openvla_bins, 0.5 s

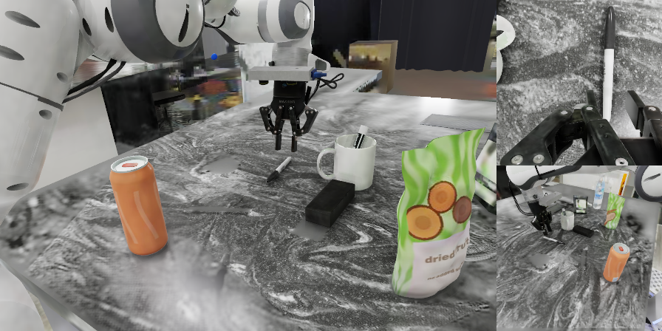R 90 -47 819, -4 98 19, -89 -12 43, 35. Camera 365, -8 -90 -43

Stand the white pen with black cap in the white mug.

129 147 136 128 128 128 100
